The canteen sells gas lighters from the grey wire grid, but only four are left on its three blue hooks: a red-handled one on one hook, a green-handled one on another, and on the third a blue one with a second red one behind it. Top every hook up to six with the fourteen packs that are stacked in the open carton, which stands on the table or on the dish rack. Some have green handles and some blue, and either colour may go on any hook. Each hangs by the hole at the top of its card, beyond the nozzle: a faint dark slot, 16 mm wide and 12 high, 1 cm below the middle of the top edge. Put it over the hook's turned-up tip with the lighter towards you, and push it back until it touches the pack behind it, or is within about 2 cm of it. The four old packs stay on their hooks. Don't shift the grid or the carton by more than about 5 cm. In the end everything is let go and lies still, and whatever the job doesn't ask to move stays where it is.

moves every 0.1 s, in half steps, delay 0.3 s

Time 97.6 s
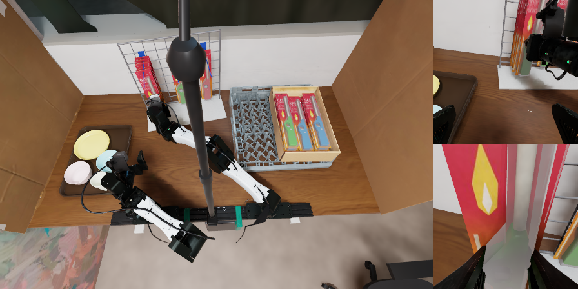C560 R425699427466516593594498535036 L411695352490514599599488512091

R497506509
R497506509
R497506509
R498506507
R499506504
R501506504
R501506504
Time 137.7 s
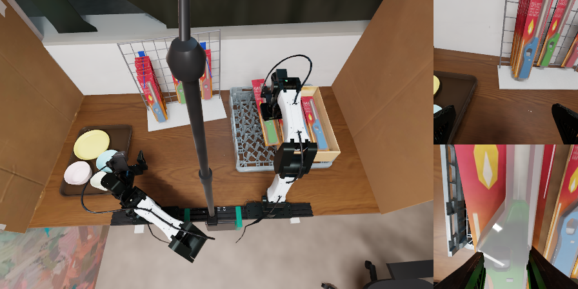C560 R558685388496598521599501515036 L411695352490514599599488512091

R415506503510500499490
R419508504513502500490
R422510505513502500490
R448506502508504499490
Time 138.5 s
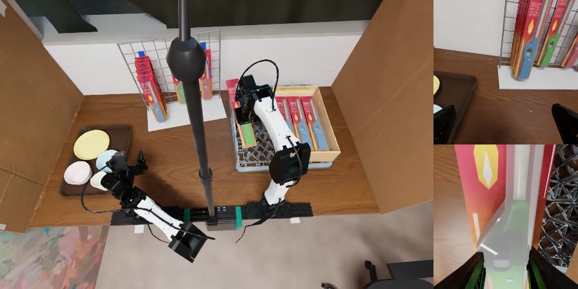C560 R532687388492595530597501524036 L411695352490514599599488512091

R451516504516504499490
R443518506522504501490
R428522505526500502490
R454516501517502501490
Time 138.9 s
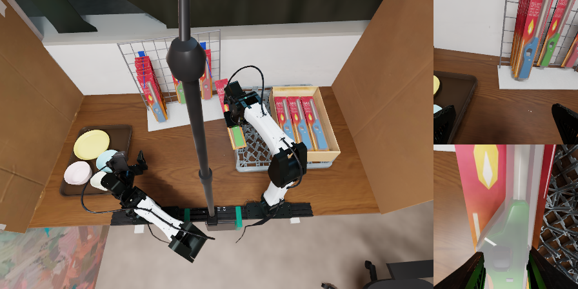C560 R521690388490592537596499528036 L411695352490514599599488512091

R457520504522504501490
R448522509531502504490
R444522504531500504490
R450530502533500504490
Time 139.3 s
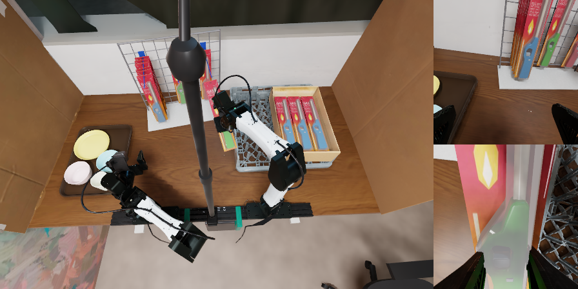C560 R510694388487587547595498531036 L411695352490514599599488512091

R452528508539502508490
R456528508542502507490
R462526506542502505490
R472536509541504503490
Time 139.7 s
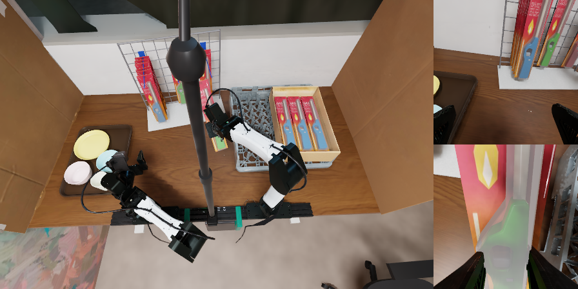C560 R499699389479575562594497535036 L411695352490514599599488512091

R474546511538504500490
R475550513535506497490
R475552513532506496490
R472538516535508499490
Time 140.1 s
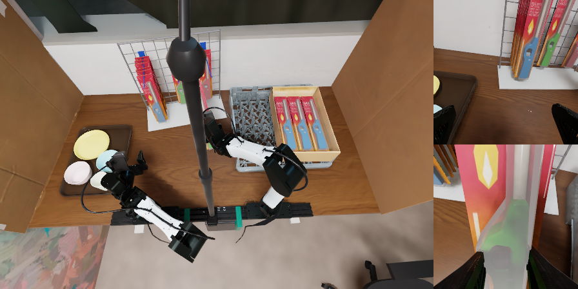C560 R490702391471554579593497536036 L411695352490514599599488512091

R468528517536510501490
R455518523534512501490
R446510528535514503490
R458504527525512500490
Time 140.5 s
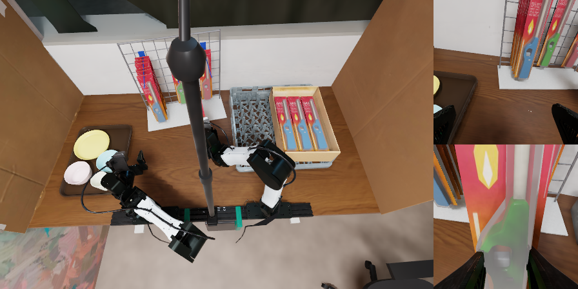C560 R483705393468531589594497535036 L411695352490514599599488512091

R454492534520512502490
R454484540519514506490
R451488542520512510490
R456498533515510508490
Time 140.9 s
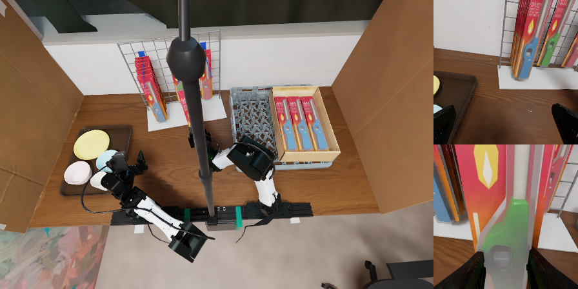C560 R476707396471516594595494530036 L411695352490514599599488512091

R468504523509508503490
R468482523511508507490
R463460527513508515490
R467464521511506513490
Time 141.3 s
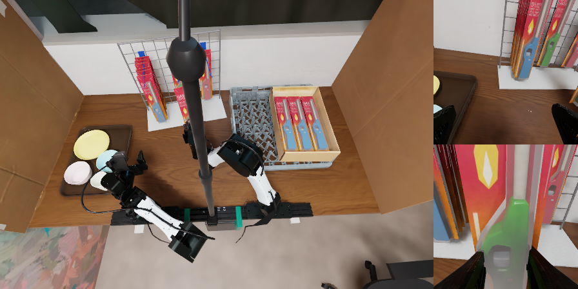C560 R470706402475506597597495526036 L411695352490514599599488512091

R477482512507504508490
R485500505
R487504504
R485502505
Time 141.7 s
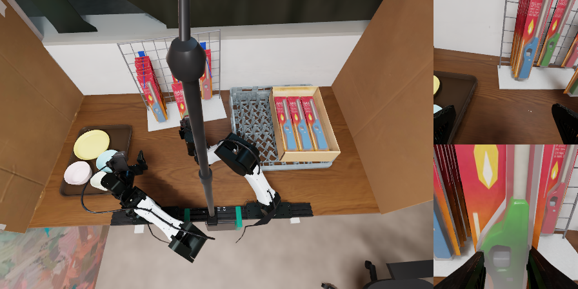C560 R467701405477500597597498523036 L411695352490514599599488512091

R485502505
R489502504
R494500502
R496498501
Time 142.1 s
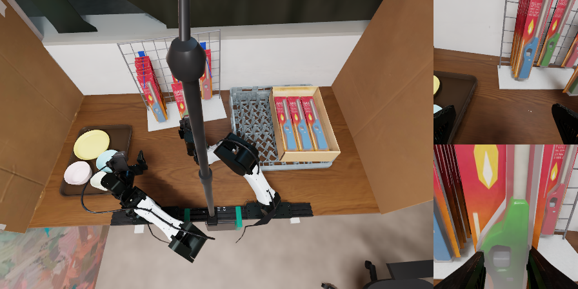C560 R466701405478499598597498522036 L411695352490514599599488512091

hold
hold
hold
hold
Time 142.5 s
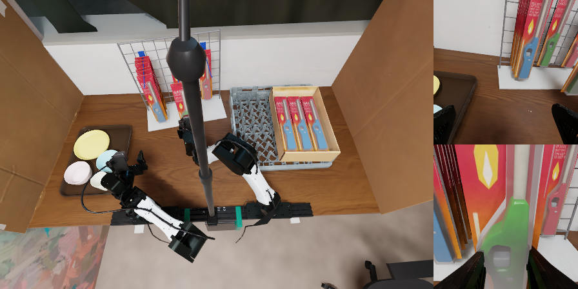C560 R465701405478498598598499522036 L411695352490514599599488512091

R500502506
R499504511498498501490
R499504515
R502504518
R503506520
R504508518
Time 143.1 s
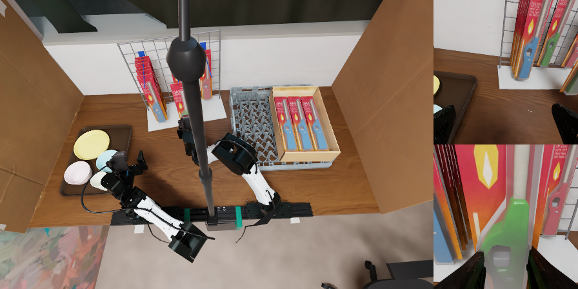C560 R465701406478498598598499522036 L411695352490514599599488512091

R505506515
R503506509
R503504508
R503504508
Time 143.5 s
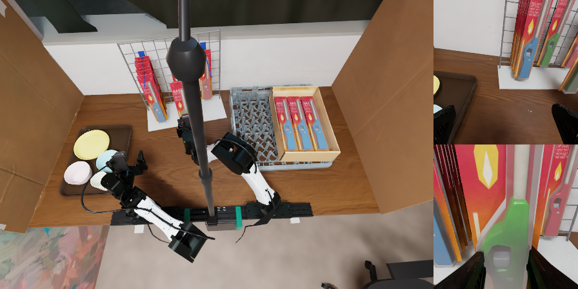C560 R464701407478498598598499522036 L411695352490514599599488512091

R503504508
R504504507
R504502505
hold
hold
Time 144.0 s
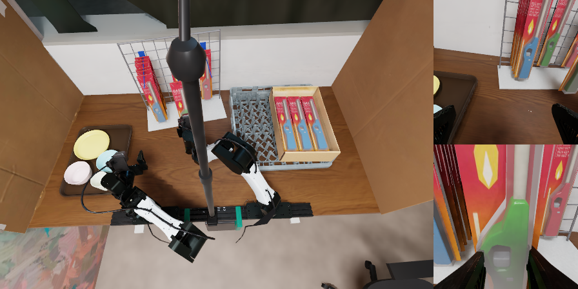C560 R464702408478499598598498522036 L411695352490514599599488512091

hold
hold
hold
R500502506
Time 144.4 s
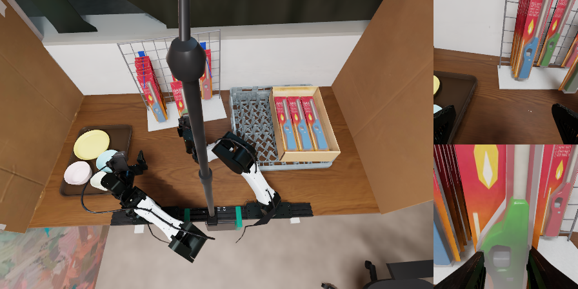C560 R464702408477499597597499523036 L411695352490514599599488512091

R499502511
R499500517
R497500518
R497500518
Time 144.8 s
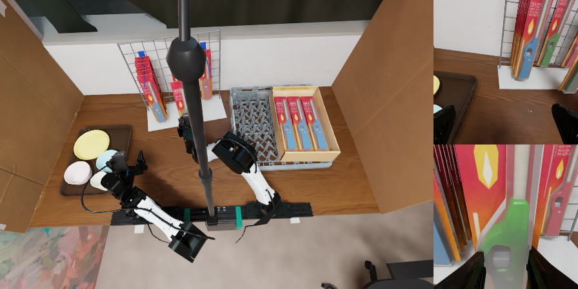C560 R464702409477499597597499523036 L411695352490514599599488512091

R495502516
R495504516
R493504517
R493504517
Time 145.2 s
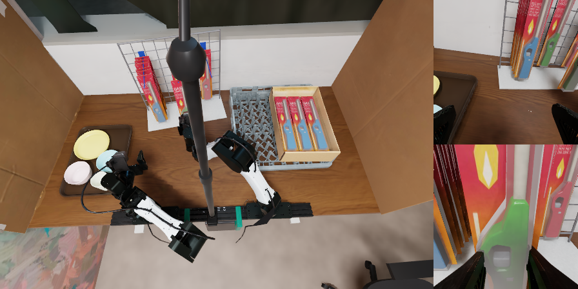C560 R465703411478499597597499522036 L411695352490514599599488512091

R493502517
R491500524
R490498533
R488498546
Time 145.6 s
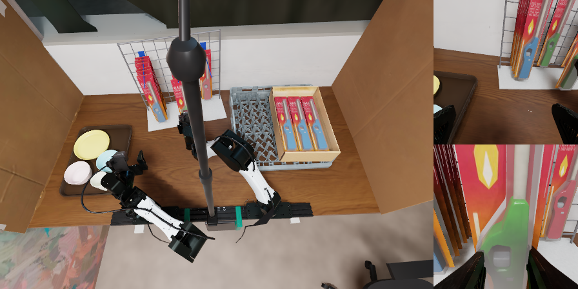C560 R464704414478500597597499522036 L411695352490514599599488512091

R485498556503498501490
R482496567
R479498576
R484496554
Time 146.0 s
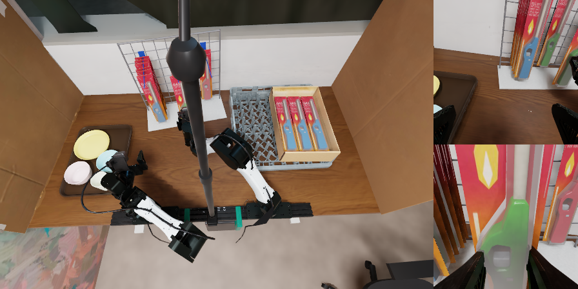C560 R462704420478500598598499522036 L411695352490514599599488512091

R484494554
R481496557501496504490
R483496550
R490498546
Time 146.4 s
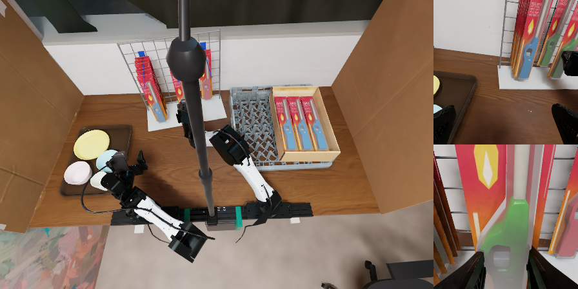C560 R460705432478500598598499522036 L411695352490514599599488512091

R488498540
R487498536501500502490
R490498528
R493498523
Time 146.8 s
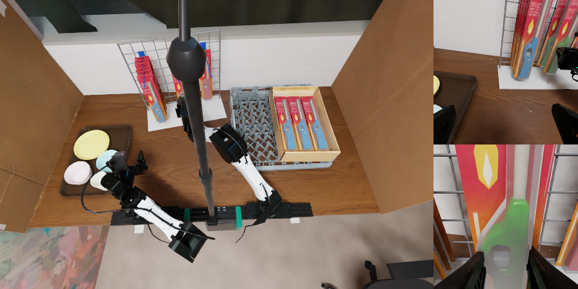C560 R458705441477500597597500523036 L411695352490514599599488512091

R496498520
R496500520
R498500520502502499490
R498502513
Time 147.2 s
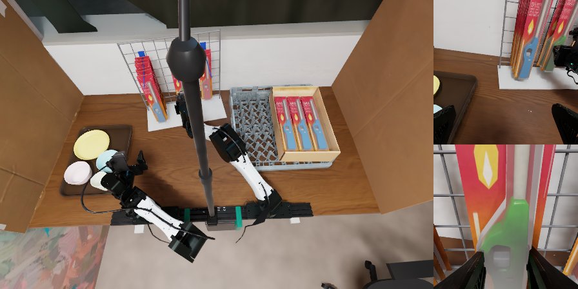C560 R457705445477500597597500523036 L411695352490514599599488512091

R500496506
R501490502501500497490
R501490502
R501490502
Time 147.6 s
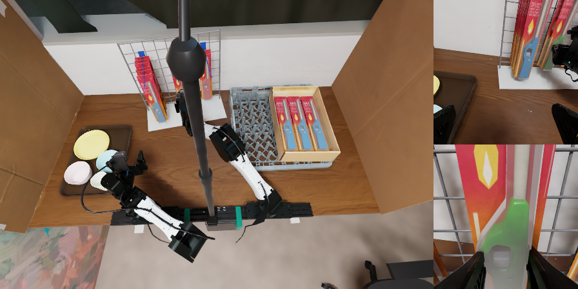C560 R457705448478499598598501522036 L411695352490514599599488512091

R501490502
R500490500
R501490502
R500490500
R500490500
R500492500
R500492500
R500492500
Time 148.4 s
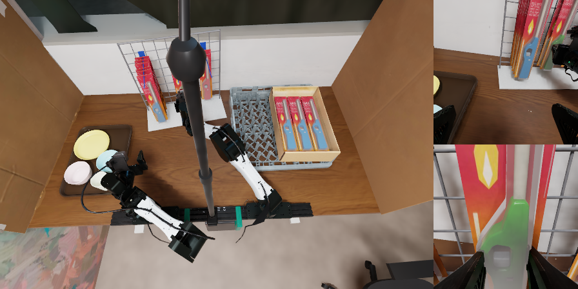C560 R457705448478500597597500522036 L411695352490514599599488512091

R500492500
R500492500
R499492498
R499492498
R499492498
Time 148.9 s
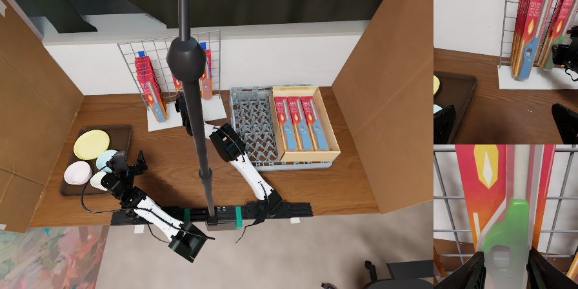C560 R457705448478500598598499522036 L411695352490514599599488512091

R499492498
R499494498
R499494498
R499494498
R499494498
R499494498
R500494500
R500494500
R500494500
R500494500
R500494500502500499515
R500494500500500500515
R499494498500500500514
R500498500
R500504500
R500510500
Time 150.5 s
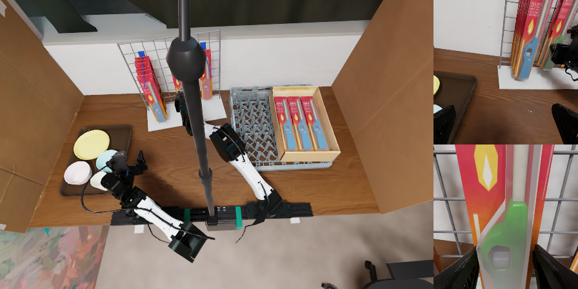C560 R457704448478499598598499522049 L411695352490514599599488512091

R500510500
R499478466503502503500
R499446433506502506500
R518454414504502507500
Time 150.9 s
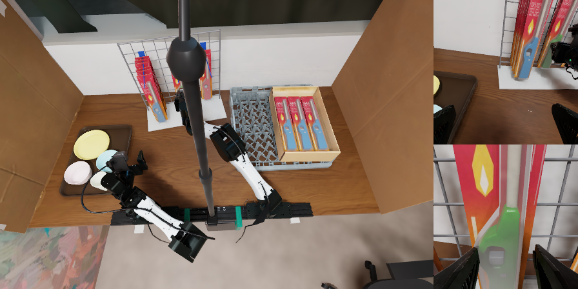C560 R457703448478499598598500522050 L411695352490514599599488512091

R527476409499500504500
R534516425494502500500
R557542449488504496500
R574548463488506496500
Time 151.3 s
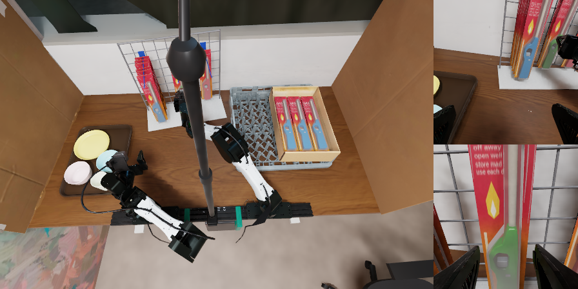C560 R458693439477493597597503523050 L411695352490514599599488512091

R584536468489506497500
R571522479492504501500
R576518481492504501500
R578522476489502499500
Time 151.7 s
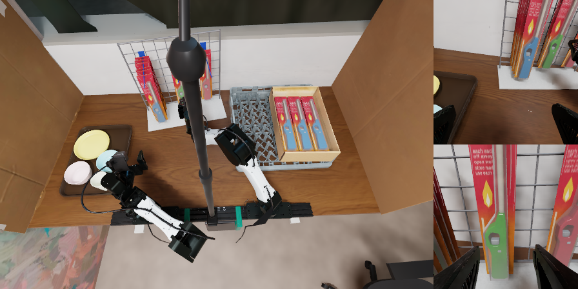C560 R466695429477496597597502523050 L411695352490514599599488512091

R585526470487502498500
R563522479489500499500
R563528481489500497500
R568538477485500494500
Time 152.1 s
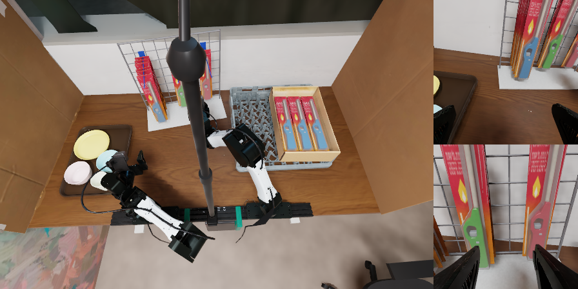C560 R478694426480499598598502520050 L411695352490514599599488512091

R584544474481500494500
R565538480484500495500
R563530479487500498500
R568532475486500496500
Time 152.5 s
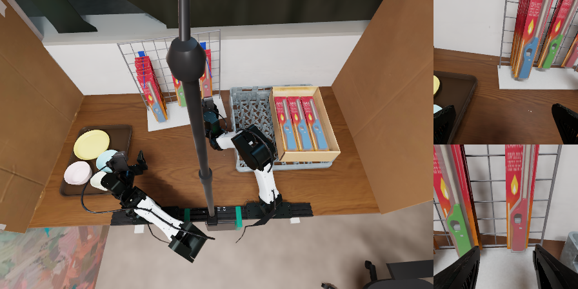C560 R490693423481503598598501519050 L411695352490514599599488512091

R584536472484500495500
R563532481487500498500
R561530480487500498500
R565536474482500496500
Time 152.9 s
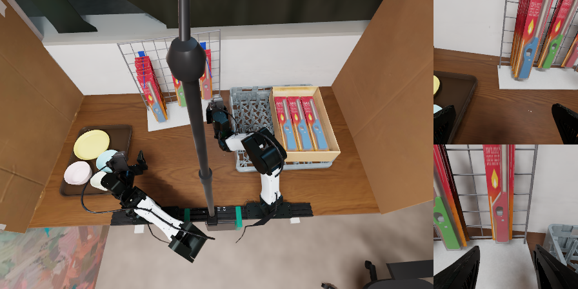C560 R501693420482508598598500518050 L411695352490514599599488512091

R581536471481500494500
R561526480487500498500
R556528479486500496500
R563538475483498493500
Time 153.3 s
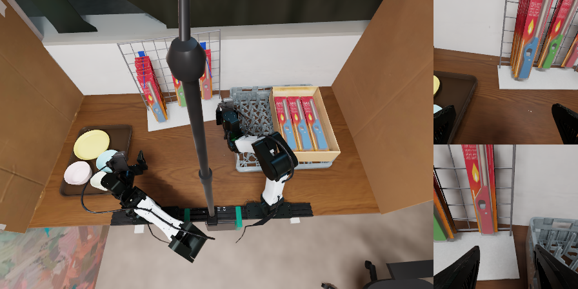C560 R513693417484513598599499516050 L411695352490514599599488512091

R581536471480500492500
R558532477485498494500
R551528477485498494500
R559532474480498492500
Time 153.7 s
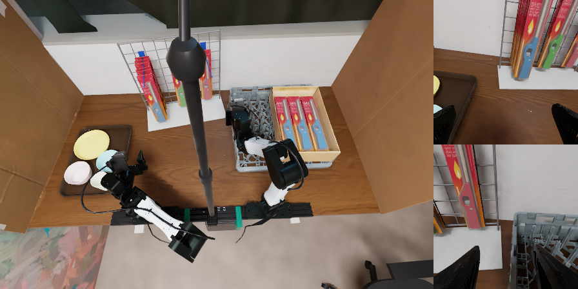C560 R524692415486518597599499514050 L411695352490514599599488512091

R577530472479500492500
R553524480485498494500
R547516482487496494500
R552516485483498493500
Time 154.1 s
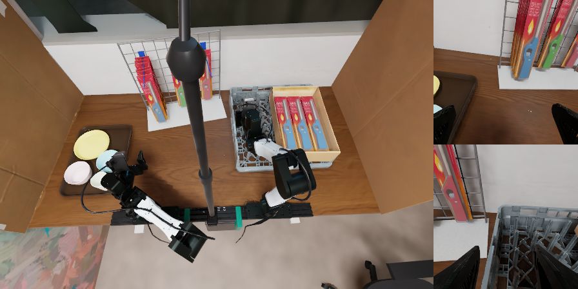C560 R536691412489524596599498512050 L411695352490514599599488512091

R569498486485500492500
R549488494492498496500
R549480496494498494500
R558490491485498492500
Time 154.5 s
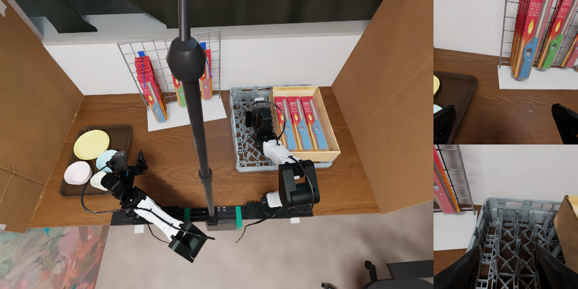C560 R547690408491532594599496511050 L411695352490514599599488512091

R574494488480500492500
R551488496489498493500
R550496498487498494500
R559510495477498495500
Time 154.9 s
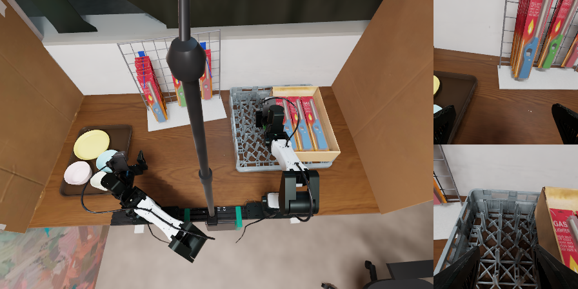C560 R558688405495540592600495508050 L411695352490514599599488512091

R578514493473502494500
R554510503481498494500
R554518503479498494500
R563522498471500495500
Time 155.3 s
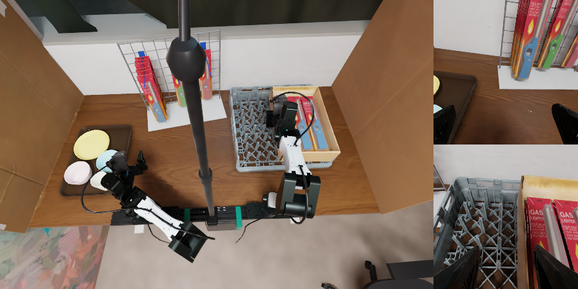C560 R570687402499549587600493506050 L411695352490514599599488512091

R581520496469502496500
R558514504480500496500
R559518506475498496500
R565524499468500498500
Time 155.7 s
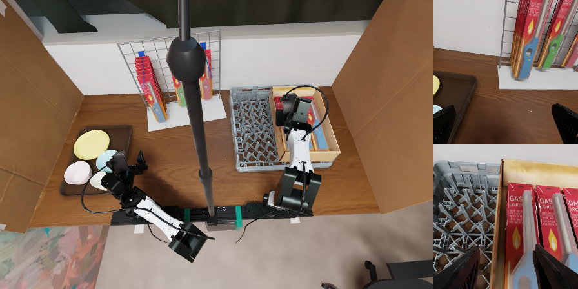C560 R581687400502561579600491504050 L411695352490514599599488512091

R575524503467502496500
R578524501466502494500
R584526499464504493500
R578526501468504492500
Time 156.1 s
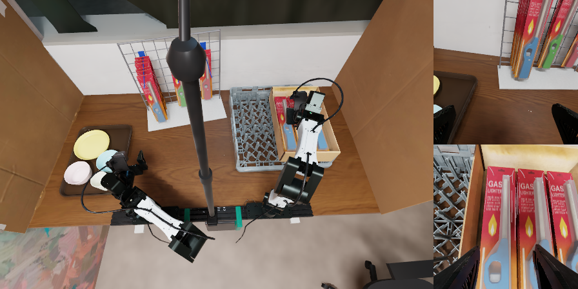C560 R591687398505572569600491502050 L411695352490514599599488512091

R584530499464504493500
R583532498459504497500
R578532501465504497500
R572534501467502496500
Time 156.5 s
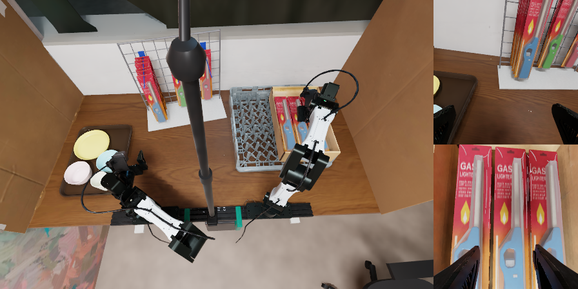C560 R603687397508583556599490501050 L411695352490514599599488512091

R561534499470502497500
R558534502472502499500
R551538500475502500500
R537536503481502500500
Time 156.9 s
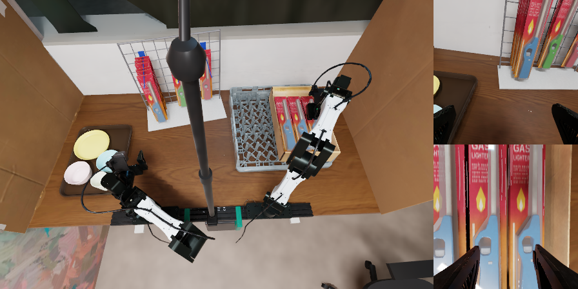C560 R613687395509591540599490501050 L411695352490514599599488512091

R532536502482502502500
R528536501482500502500
R532538502480502504500
R532542500480502504500
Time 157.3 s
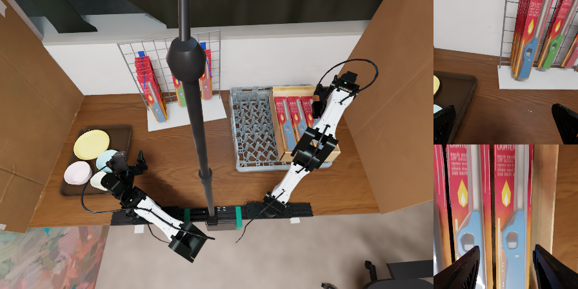C560 R618688395510594532599490501050 L411695352490514599599488512091

R530540503482502504500
R525542500481502506500
R523542499482502508500
R521542499484502508500
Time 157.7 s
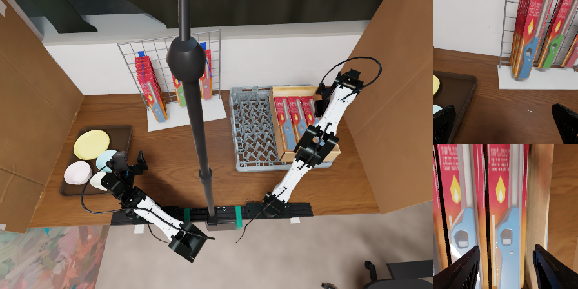C560 R621688395509596526600491501050 L411695352490514599599488512091

R517540501487500504500
R513538502491500503500
R511538503491500503500
R511538501491500503500
